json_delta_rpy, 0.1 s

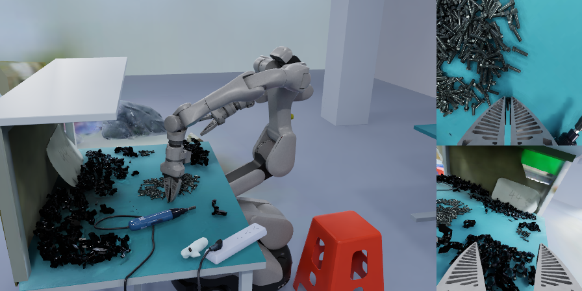R 352 -256 154, 91 1 -41, 14 -95 28, 119. L 633 242 16, 12 0 -99, -58 81 -7, 8. Camera 987 1732 810, -34 -88 -34, -93 36 0

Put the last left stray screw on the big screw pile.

{"left": {"position": {"x": -0.6, "y": -0.3, "z": 5.5}, "grip": 0.05}}
